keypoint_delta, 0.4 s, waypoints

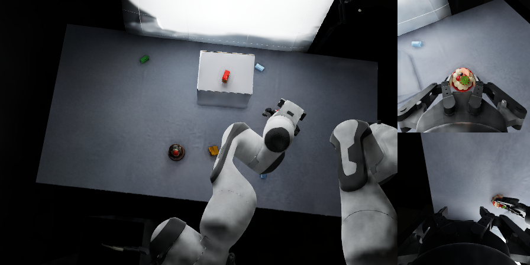R 497 1157 273, -5 91 42, -99 0 -12, 85. L 298 1270 333, 25 87 42, 83 3 -55, 53. Camera 1308, 0 98 21, 100 0 0

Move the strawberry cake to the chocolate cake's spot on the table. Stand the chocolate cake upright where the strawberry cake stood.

R499499499495501500504501502 L500502508469497524534501478
